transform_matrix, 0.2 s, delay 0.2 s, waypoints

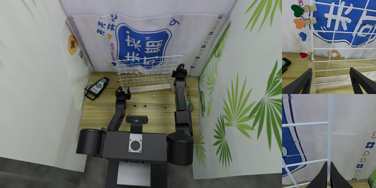R 644 -272 367, 99 -5 -13, -4 -100 1, 4. L 495 130 253, 98 -2 -18, 0 -99 14, 61. Camera -138 -29 1365, 47 2 -88, 6 -100 1
right matrix: 0.130 -0.044 0.990 0.644 0.001 -0.999 -0.045 -0.272 0.991 0.007 -0.130 0.367; gripper: 0.004
left matrix: 0.182 0.004 0.983 0.495 0.141 -0.990 -0.022 0.130 0.973 0.142 -0.180 0.253; gripper: 0.061

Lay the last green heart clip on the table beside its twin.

right matrix: 0.145 -0.049 0.988 0.644 0.003 -0.999 -0.050 -0.275 0.989 0.010 -0.145 0.367; gripper: 0.000
left matrix: -0.049 0.098 0.994 0.522 0.251 -0.962 0.107 0.172 0.967 0.255 0.022 0.318; gripper: 0.062
